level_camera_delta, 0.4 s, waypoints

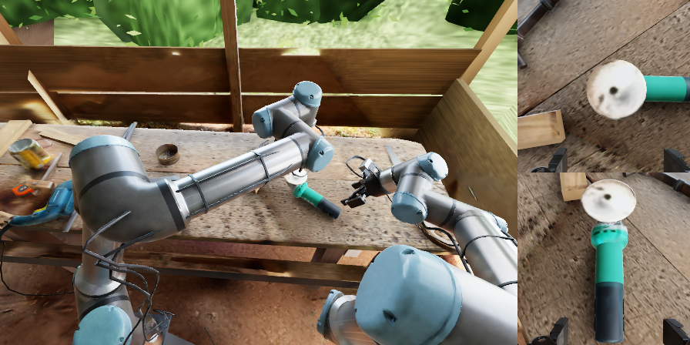R 326 727 503, -39 87 31, 62 0 79, 87. L 113 649 587, -5 100 9, 79 9 -61, 88. Camera 890, 0 77 64, 100 0 0

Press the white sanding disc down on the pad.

done
